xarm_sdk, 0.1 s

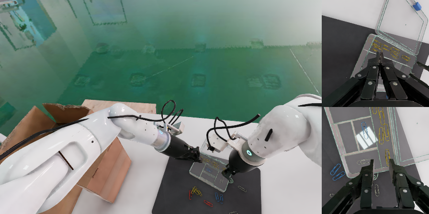R 483 -91 52, 12 10 -99, 88 -48 6, 25. L 510 12 36, 19 -54 -82, 18 -80 57, 0. Camera 225 20 713, 60 25 -76, 26 -96 -12
right.set_servo_cartesian([483.3, -91.1, 52.2, 176.4, -8.3, 61.9])
right.set_gripper_position(227)
left.set_servo_cartesian([510.5, 12.2, 35.7, 145.0, -3.1, 14.5])
left.set_gripper_position(0)

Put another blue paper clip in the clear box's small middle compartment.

right.set_servo_cartesian([453.5, -88.7, 52.3, 179.3, -6.2, 45.6])
right.set_gripper_position(165)
left.set_servo_cartesian([507.6, 15.5, 31.6, 145.8, -2.8, 14.4])
